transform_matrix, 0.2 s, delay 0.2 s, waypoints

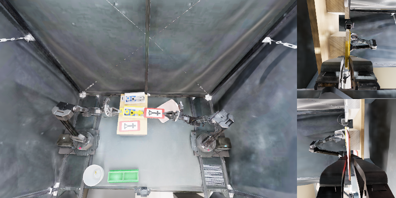R 199 -139 147, 26 96 -2, -2 -1 -100, 3. L 208 198 142, -1 -100 -2, 2 -2 100, 5. Camera -164 1 1135, 44 -2 -90, 1 -100 3
right matrix: 0.964 -0.022 0.264 0.199 -0.264 -0.013 0.964 -0.139 -0.018 -1.000 -0.018 0.147; gripper: 0.003
left matrix: 1.000 0.021 -0.008 0.208 -0.008 -0.022 -1.000 0.198 -0.021 1.000 -0.022 0.142; gripper: 0.005

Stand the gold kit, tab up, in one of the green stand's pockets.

right matrix: 0.964 -0.022 0.264 0.201 -0.264 -0.035 0.964 -0.125 -0.012 -0.999 -0.040 0.143; gripper: 0.000
left matrix: 1.000 0.011 -0.007 0.207 -0.007 -0.015 -1.000 0.198 -0.011 1.000 -0.015 0.141; gripper: 0.000
